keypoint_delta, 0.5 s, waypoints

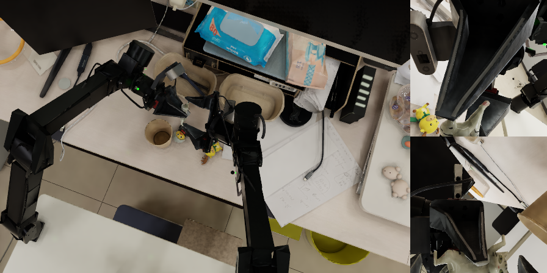R -44 886 271, -80 35 49, -15 67 -73, 74. L -51 891 270, 84 13 -53, -26 -76 -60, 17. Camera 1044, 0 97 23, 100 0 0

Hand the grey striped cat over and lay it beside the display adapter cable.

R527481485494497496502507492 L493499503505514510496487490
